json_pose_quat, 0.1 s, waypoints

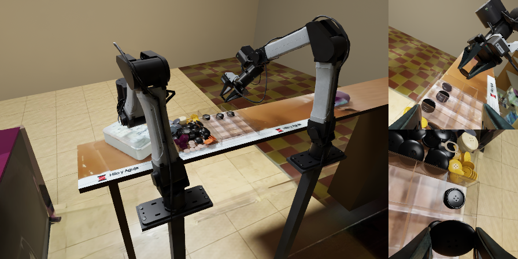R 372 -91 124, 24 65 -72, 90 14 42, 35. L 374 160 185, 27 -96 1, -88 -24 42, 49. Camera -449 403 578, 77 -33 -55, -39 -92 0
{"right": {"position": [0.372, -0.091, 0.124], "rotation": [0.107, -0.550, -0.746, -0.359], "gripper": 0.035}, "left": {"position": [0.374, 0.160, 0.185], "rotation": [0.539, 0.639, -0.295, 0.463], "gripper": 0.049}}

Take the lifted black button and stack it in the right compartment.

{"right": {"position": [0.395, -0.115, 0.116], "rotation": [0.061, -0.611, -0.739, -0.278], "gripper": 0.028}, "left": {"position": [0.374, 0.161, 0.184], "rotation": [0.540, 0.637, -0.295, 0.464], "gripper": 0.050}}
